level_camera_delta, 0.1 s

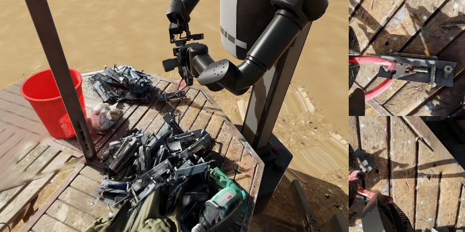R 55 757 1153, 14 89 -44, -44 -34 -83, 14. L 70 761 1096, -3 93 36, -31 -35 89, 12. Camera 892, 0 67 74, 100 0 0

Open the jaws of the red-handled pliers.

R499499504496498499486 L499499497504502502488
